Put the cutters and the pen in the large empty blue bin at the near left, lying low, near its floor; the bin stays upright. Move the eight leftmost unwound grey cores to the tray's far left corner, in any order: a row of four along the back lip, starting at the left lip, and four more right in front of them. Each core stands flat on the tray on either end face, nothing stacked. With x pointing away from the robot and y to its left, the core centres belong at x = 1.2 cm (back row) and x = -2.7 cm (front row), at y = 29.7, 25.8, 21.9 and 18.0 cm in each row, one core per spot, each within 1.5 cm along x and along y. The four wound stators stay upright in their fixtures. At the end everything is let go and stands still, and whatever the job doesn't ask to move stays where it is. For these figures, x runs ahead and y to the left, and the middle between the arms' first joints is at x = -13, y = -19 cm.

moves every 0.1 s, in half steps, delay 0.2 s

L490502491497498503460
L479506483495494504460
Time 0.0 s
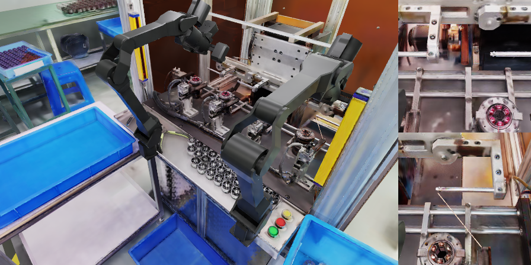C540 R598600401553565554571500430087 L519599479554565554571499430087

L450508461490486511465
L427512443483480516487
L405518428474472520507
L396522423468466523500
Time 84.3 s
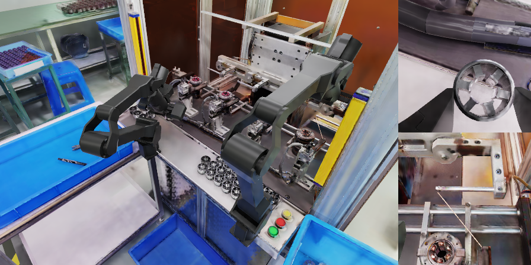C540 R598600401553565554571500430087 L469652457517585550594501466031

L457532527500468500490
L483542512499488498490
L495540504
L501526502
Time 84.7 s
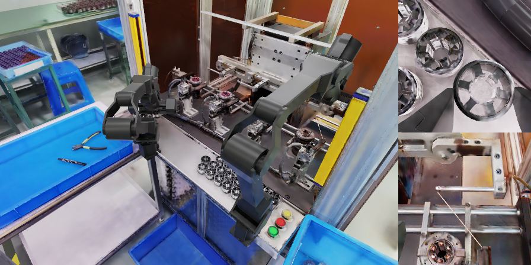C540 R598600401553565554571500430087 L456658465499586552600501501031

L501512502
L499504503502500499514
L501502502502500499514
L500500500500500500513
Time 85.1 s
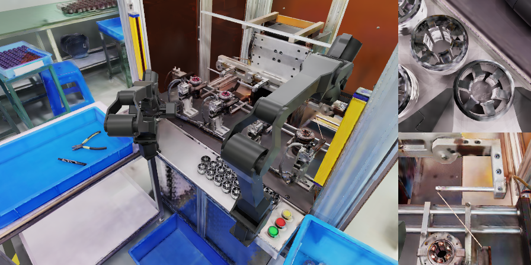C540 R598600401553565554571500430087 L456662465499585552600500500031

L501498502
L500496504
L499498503
hold
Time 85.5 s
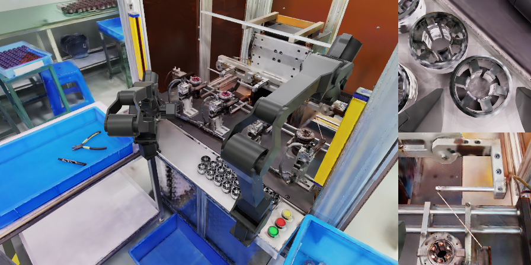C540 R598600401553565554571500430087 L457663465500586552600501500043

hold
hold
L500486500
L500472500
L500460500
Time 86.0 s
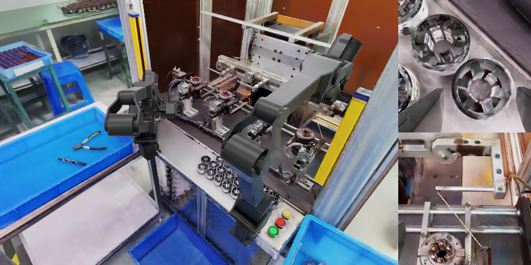C540 R598600401553565554571500430087 L456662465499585552600501500043

L500458500
L518470486500516500500
L537486469498534501500
L564498441495562502500
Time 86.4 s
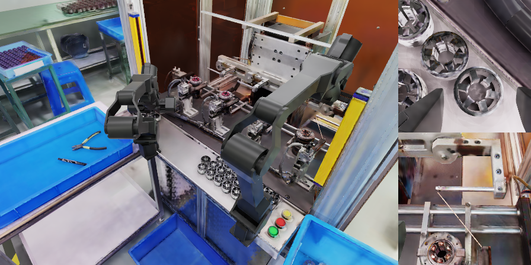C540 R598600401553565554571500430087 L457654464501585553600500498043

L581502421491584504500
L584504408484596507500
L581502406481598512500
L573502407483600516500
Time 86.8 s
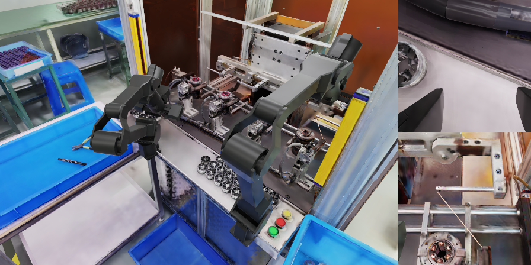C540 R598600401553565554571500430087 L472654450524589540585501447043

L564504407486600519500
L558506409491600524500
L555504411495600524500
L553504416499598522500
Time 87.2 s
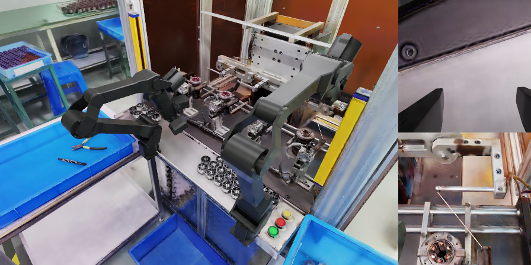C540 R598600401553565554571500430087 L485654434531594514538501407043

L552504418501600522500
L550502426505602517500
L549502428506602515500
L550502434506600508500
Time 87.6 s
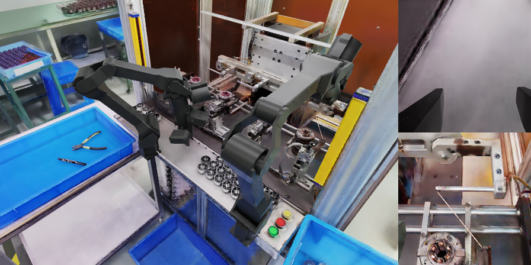C540 R598600401553565554571500430087 L497656416515599494461501408043

L550502441505600507500
L539502459503574503500
L527500473502550499500
L512500488500522500500
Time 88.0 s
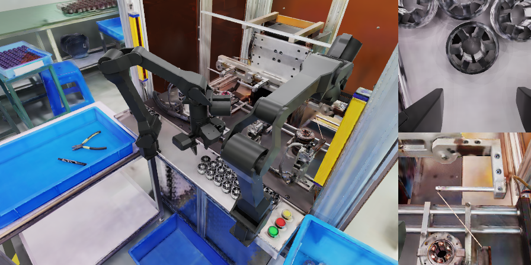C540 R598600401553565554571500430087 L505656405505600492416500446043

L503500497500508500500
hold
hold
hold
